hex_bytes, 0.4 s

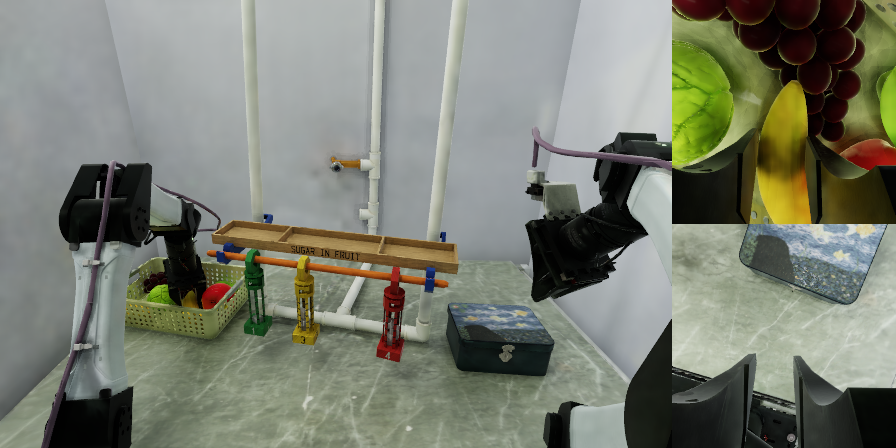R 320 287 491, -17 74 65, 97 -1 26, 25. L -357 495 776, -15 94 32, 90 -1 43, 30. Camera 520, 0 35 94, 100 0 0

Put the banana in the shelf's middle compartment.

800800800800800800B6F80F7E16908287AD80FBC8
